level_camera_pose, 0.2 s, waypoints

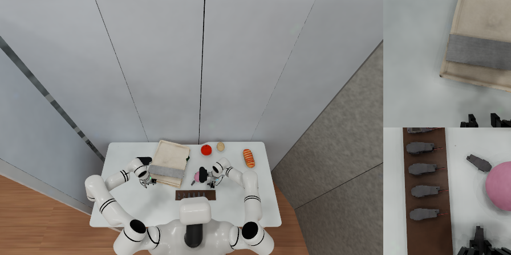R 122 1392 450, -7 100 0, 8 0 100, 15. L -268 1272 418, 0 99 11, 100 0 0, 28. Camera 1403, -1 84 55, 100 1 0
R531848363493600500508500600015 L433818354500599511600500500028

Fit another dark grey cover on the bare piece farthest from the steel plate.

R531848362493600500508500600000
